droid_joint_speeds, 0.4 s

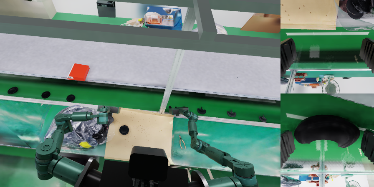R joints -59 93 124 -41 2 36 145, 673 -253 19, 56 17 -81, -27 96 1, 79. L joints 32 60 -18 -104 -34 91 99, 503 280 212, 50 0 -87, 0 100 0, 80. Camera -87 26 1349, 56 4 -83, 11 -99 3

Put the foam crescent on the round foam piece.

[-0.02, 0.01, -0.01, -0.02, 0.00, -0.02, 0.00, 0.20, 0.00, 0.00, 0.00, 0.00, 0.00, 0.00, 0.00, 0.00]
